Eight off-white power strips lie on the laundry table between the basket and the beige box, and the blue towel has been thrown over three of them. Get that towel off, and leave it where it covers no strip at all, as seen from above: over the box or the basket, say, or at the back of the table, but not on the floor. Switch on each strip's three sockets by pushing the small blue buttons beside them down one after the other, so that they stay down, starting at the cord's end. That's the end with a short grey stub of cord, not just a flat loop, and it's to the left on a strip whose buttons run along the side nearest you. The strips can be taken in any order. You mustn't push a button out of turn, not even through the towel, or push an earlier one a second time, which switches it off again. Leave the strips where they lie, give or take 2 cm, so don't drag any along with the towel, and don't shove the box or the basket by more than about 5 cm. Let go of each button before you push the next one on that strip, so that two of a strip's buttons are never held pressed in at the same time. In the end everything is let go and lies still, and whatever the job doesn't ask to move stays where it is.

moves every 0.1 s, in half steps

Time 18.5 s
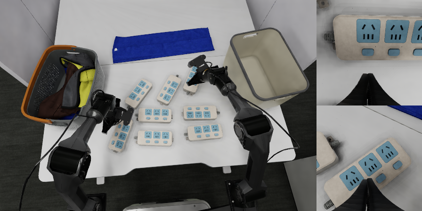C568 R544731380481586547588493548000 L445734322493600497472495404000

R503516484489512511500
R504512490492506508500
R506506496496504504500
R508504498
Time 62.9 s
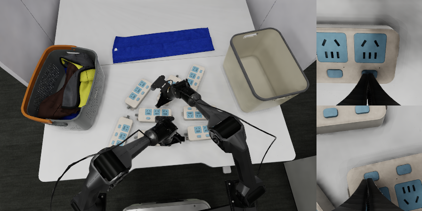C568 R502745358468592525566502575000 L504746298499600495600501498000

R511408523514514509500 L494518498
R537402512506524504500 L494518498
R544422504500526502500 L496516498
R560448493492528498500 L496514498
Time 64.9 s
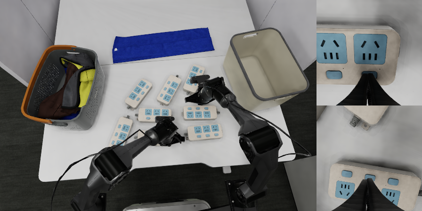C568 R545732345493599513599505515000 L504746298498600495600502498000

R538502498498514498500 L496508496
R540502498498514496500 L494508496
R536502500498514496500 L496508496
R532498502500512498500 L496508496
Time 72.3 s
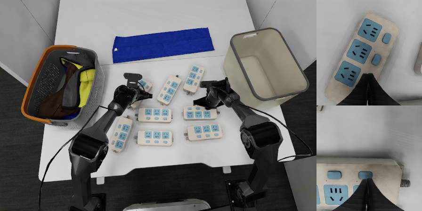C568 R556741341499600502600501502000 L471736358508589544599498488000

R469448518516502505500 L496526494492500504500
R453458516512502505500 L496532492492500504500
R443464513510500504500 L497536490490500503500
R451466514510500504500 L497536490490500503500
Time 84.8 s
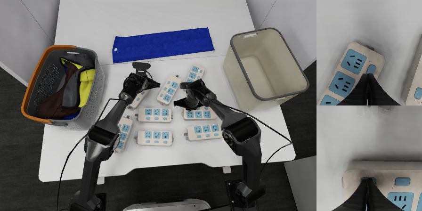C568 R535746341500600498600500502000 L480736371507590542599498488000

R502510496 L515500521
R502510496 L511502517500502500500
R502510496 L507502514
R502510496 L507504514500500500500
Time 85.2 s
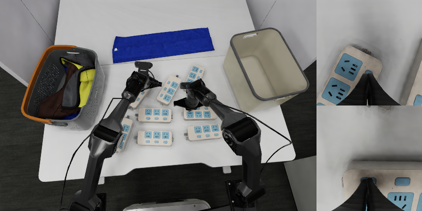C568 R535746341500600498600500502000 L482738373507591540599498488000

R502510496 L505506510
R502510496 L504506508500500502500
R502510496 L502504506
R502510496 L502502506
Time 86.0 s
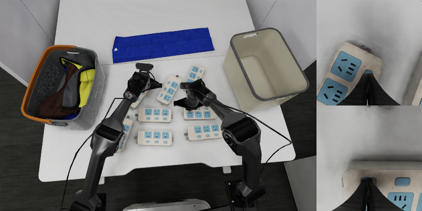C568 R535746341500600498600500502000 L482742372505593538599499488000

R502510496 L503488510
R502510496 L503488510
R502510496 L503490510
R502510496 L502490508
R502510496 L502490506
R502510496 L500492504
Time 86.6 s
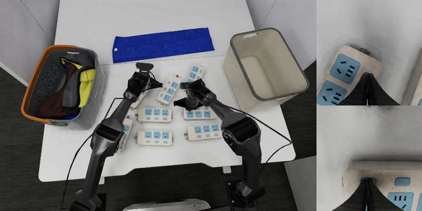C568 R535746341500600498600500502000 L482742373506592539599498488000

R502510496 L500494504
R502510496 L500494502
R502510496 L500494502
R502510496
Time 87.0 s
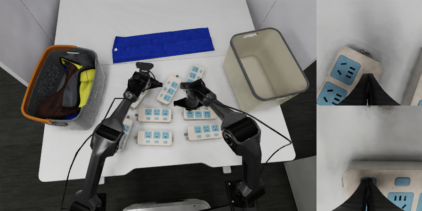C568 R535746341500600498600500502000 L482741374506592540599499488000

R502510496
R500482502506500502500 L496520496494500502500
R498452510512500505500 L494542492490500503500
R495426516518500509500 L491562486486500505500
R495430516518500509500 L489558483486500505500
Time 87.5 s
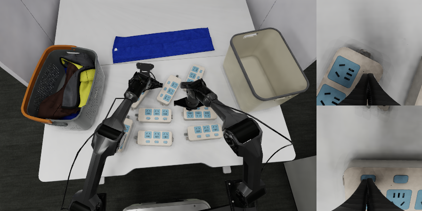C568 R535743341499600500600501502000 L482745374505592538599499488000

R500420494512498507500 L491542486490500503500
R510418468506496502500 L493522490492500502500
R510428464 L493522490492500502500
R512436451502496502500 L493522490492500502500
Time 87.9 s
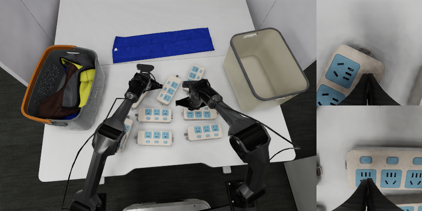C568 R536734337499600501600501502000 L482746373505593537599500487000

R515444441500494502500 L493522490492498502500
R515452449 L493520490494498502500
R515462443502496502500 L495520490494498502500
R515472435502494502500 L495520490494498502500
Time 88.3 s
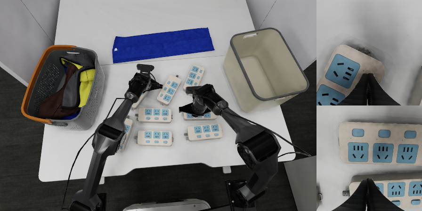C568 R540731326501600497600499504000 L482746373505593537599500487000

R511476444 L494518492
R511484446502496502500 L496516492
R508486452504496504500 L498514494
R508488454504496504500 L498512494
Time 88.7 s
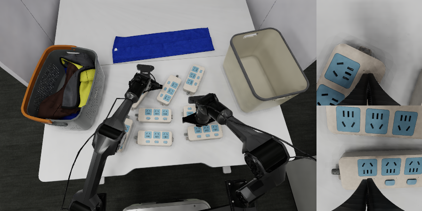C568 R543732315503600493600497507000 L482747373505593537599500487000

R503486472506498506500 L498508496
R499490480508498506500 L498508496
R497492484508498506500 L498508496
R497494484508498506500 L498506496
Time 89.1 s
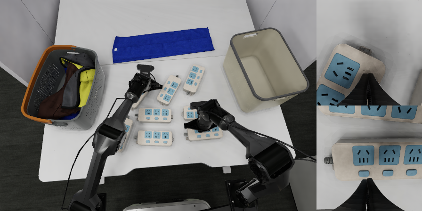C568 R545733310504600492600497508000 L482747373505593537599500487000

R497492488508500506500 L498506496
R496490492508500506500 L498506496
R494488494508500506500 L498506496
R494488494508500506500 L498506496
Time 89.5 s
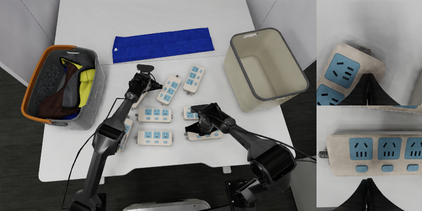C568 R546735307504600491600496509000 L482747373505593537599500487000

R494488494506500506500 L498506496
R494488496506500506500 L498506496
R492486502508500506500 L498506496
R492484506508500506500 L498506496
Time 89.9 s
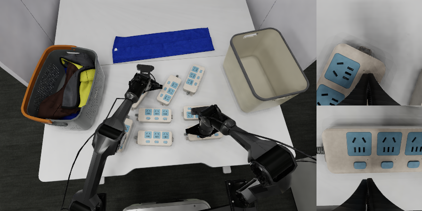C568 R546736305505599490599496509000 L482747373505593537599500487000

R490482507510500506500 L498506496
R490480507508500508500 L498506496
R490480507508500508500 L498506496
R492480508508500506500 L498506496
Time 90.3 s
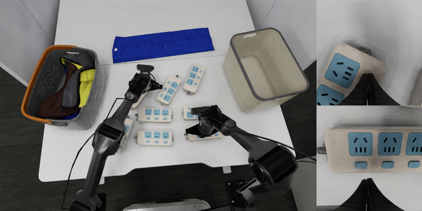C568 R546735306504600492600497509000 L482747373505593537599500487000

R494484508508500506500 L498506496
R496490506 L498506496
R498496502 L498504496
L498506496
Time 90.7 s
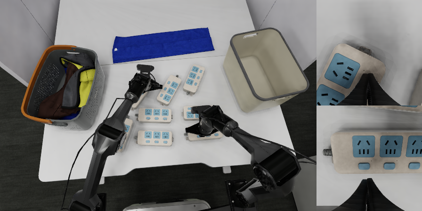C568 R545734306501600495600499509000 L482747373505593537599500487000

L498506496
L498506496
L498506496
L498506496
R494520502504500502500 L502476502502500498500
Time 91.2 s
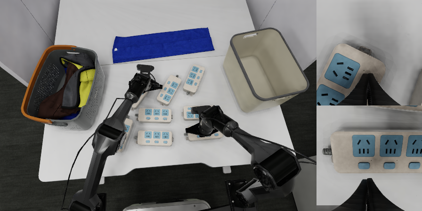C568 R545734306501600495600499509000 L482747373505593537599500487000

R488540505508500504500 L504446506508500496500
R484554507512502507500 L505420512512500495500
R486544505508502504500 L505422512512500495500
R492526502 L509426518514502495500
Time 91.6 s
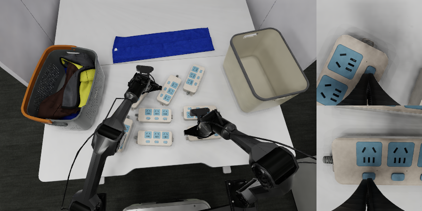C568 R543740307498600500600502509000 L481746370503594533599501488000

R496512500 L511428525518502493500
R498508500 L513428529520502493500
R500508498 L512428531520502493500
R500508498 L516408509516506493500
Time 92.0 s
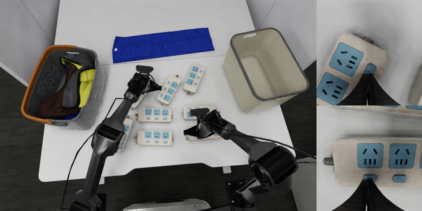C568 R543741307497600501600503509000 L481744370503594533599501488000

R500506498 L515396485510508495500
R500504498 L511410475506508496500
L510436450498510498500
L511458430492512500500
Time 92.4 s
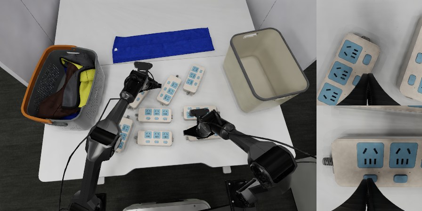C568 R543741307498600500600502508000 L481732365506594534599499485000

L513468435492512502500
L515476433494512502500
L514480427494512500500
L513484435494510500500
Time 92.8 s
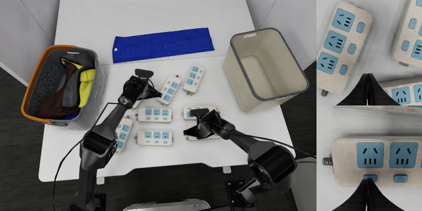C568 R543741307498600500600502508000 L481730352506596526598500480000

L515490439496510498500
L515492443498512498500
L515494443498512498500
L516490467502508498500
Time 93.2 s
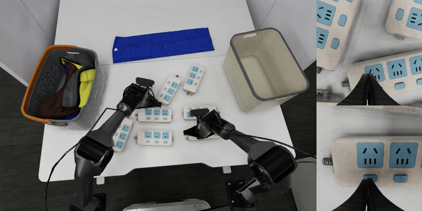C568 R543741307498600500600502508000 L481731341506598520597499476000

L515494477504508496500
L515498481504506496500
L513500481502506498500
L515498485502506498500
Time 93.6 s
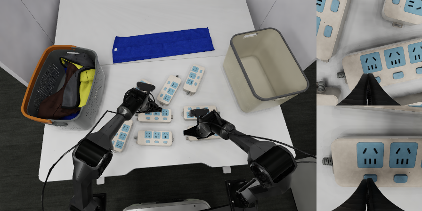C568 R543741307498600500600502508000 L482733336506598518597499474000

L515496489504506496500
L512494491504506496500
L512494493504506496500
L512494493504506496500
